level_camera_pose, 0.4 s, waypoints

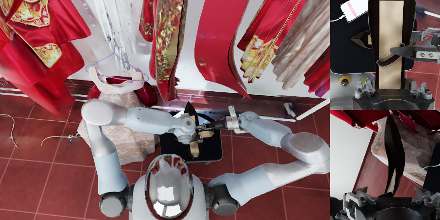R 145 1031 352, -92 39 0, 37 87 33, 103. L 149 1052 271, 27 96 2, 96 -27 4, 62. Camera 1747, -1 91 41, 100 1 0
R536758338408539500537587533103 L537763318527596502596473504062

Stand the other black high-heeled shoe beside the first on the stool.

R558749338408539501537587533104 L537763318527596502596473504022
